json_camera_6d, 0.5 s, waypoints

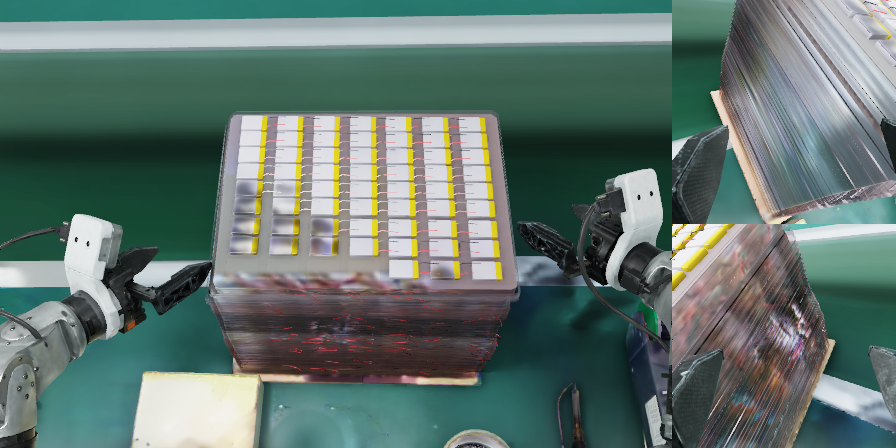R 238 -6 824, -55 -43 72, 83 -20 52, 82. L -170 40 800, 62 -42 66, 78 20 -60, 82. Camera 925, -3 -51 -86
{"right": {"position": [0.238, -0.006, 0.824], "rotation": [0.079, -0.883, -0.462, 0.832, -0.197, 0.518], "gripper": 0.082}, "left": {"position": [-0.170, 0.040, 0.800], "rotation": [-0.125, -0.885, -0.449, 0.776, 0.195, -0.600], "gripper": 0.082}}

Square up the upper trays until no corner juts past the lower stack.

{"right": {"position": [0.236, 0.006, 0.812], "rotation": [0.088, -0.882, -0.463, 0.823, -0.198, 0.532], "gripper": 0.082}, "left": {"position": [-0.171, 0.040, 0.799], "rotation": [-0.123, -0.885, -0.449, 0.776, 0.197, -0.600], "gripper": 0.082}}
